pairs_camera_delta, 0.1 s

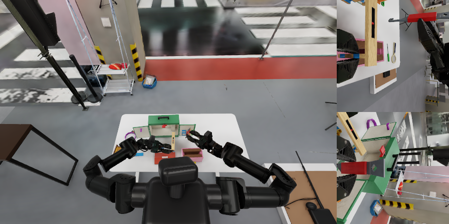R 151 162 1116, -65 -34 68, 72 -56 41, 23. L 30 292 1148, 94 24 24, -5 79 -61, 8. Camera 1263, -2 -62 -79

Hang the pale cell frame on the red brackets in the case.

R: position x=-4 y=+6 z=+31 rotation rx=-0.5 ry=+2.5 rz=+5.2 grip=-23 | L: position x=-23 y=+1 z=+1 rotation rx=-0.2 ry=-3.6 rz=-4.4 grip=-8
